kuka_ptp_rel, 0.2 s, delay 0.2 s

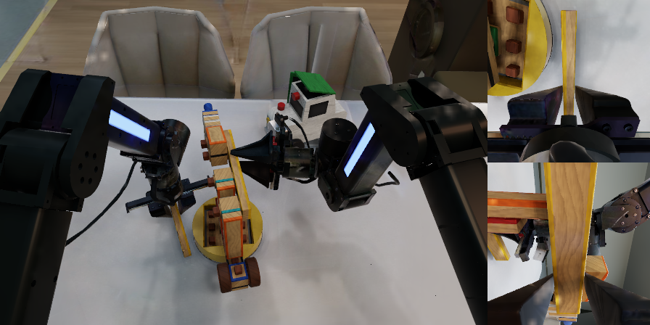R joints 8 154 75 78 -71 86, 450 -10 180, 18 98 0, 0 0 100, 31. L joints -19 149 95 -29 -2 -30, 441 126 32, 9 0 -100, -24 97 -3, 16. Camera 5 27 702, 64 -7 -76, -11 -99 0

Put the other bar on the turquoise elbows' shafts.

R: GRIP(0.0)
L: PTP_REL {A1 3.12, A2 -1.26, A3 -4.76, A4 6.42, A5 7.22, A6 1.85}
L: GRIP(0.0)
